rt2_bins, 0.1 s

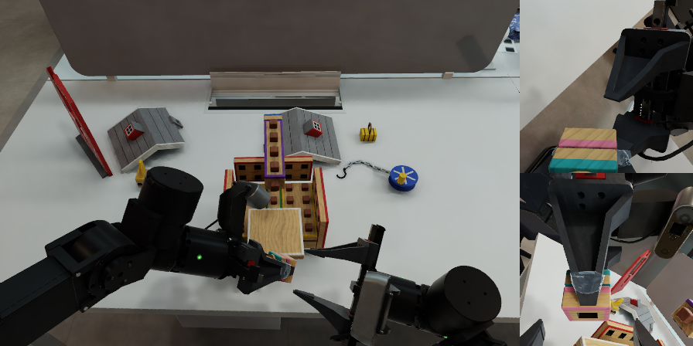R 227 -43 217, 25 96 11, 77 -26 58, 54. L 233 -5 223, 10 -86 -51, -62 -45 64, 31. Camera -1 -1 701, 64 4 -77, 2 -100 -3

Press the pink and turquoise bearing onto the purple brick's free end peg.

0 127 126 128 128 128 128 97 128 128 128 128 128 128 255
